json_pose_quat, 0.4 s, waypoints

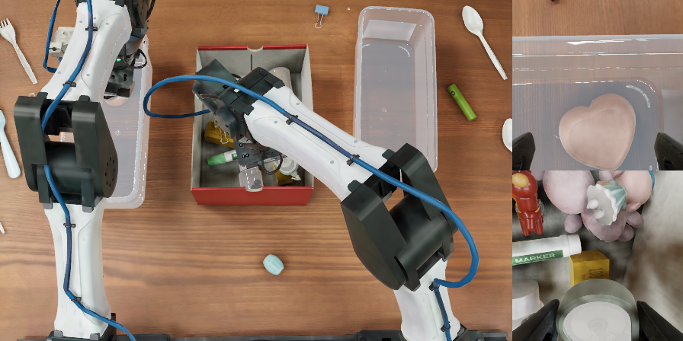R 333 -31 76, 16 -25 -96, 19 -94 28, 47. L 482 273 62, 4 42 -90, 100 -4 3, 78. Camera 26 10 906, 31 0 -95, -1 -100 0
{"right": {"position": [0.333, -0.031, 0.076], "rotation": [0.133, 0.983, 0.103, 0.067], "gripper": 0.047}, "left": {"position": [0.482, 0.273, 0.062], "rotation": [0.142, -0.702, -0.678, -0.166], "gripper": 0.078}}

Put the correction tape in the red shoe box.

{"right": {"position": [0.330, -0.032, 0.073], "rotation": [0.131, 0.984, 0.104, 0.060], "gripper": 0.002}, "left": {"position": [0.480, 0.274, 0.031], "rotation": [0.144, -0.703, -0.677, -0.164]}}
